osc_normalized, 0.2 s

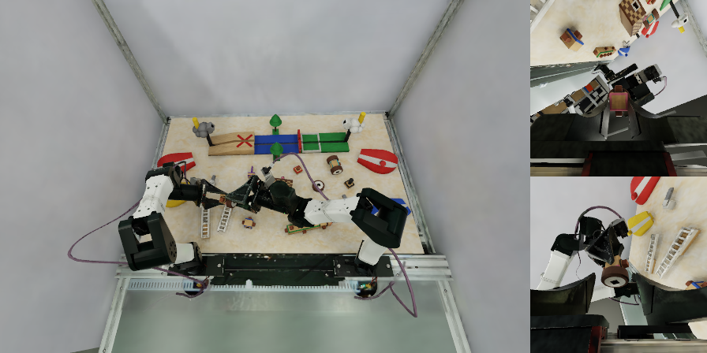R 192 152 196, 39 90 -17, 7 -21 -97, 79. L 199 189 190, 14 -87 -48, 77 -21 61, 31. Camera -156 12 972, 49 4 -87, 1 -100 -4

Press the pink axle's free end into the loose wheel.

[-0.006, 0.001, 0.007, 0.012, -0.001, 0.003, 0.14, 0.000, 0.000, 0.000, 0.000, 0.000, 0.000, 1.00]
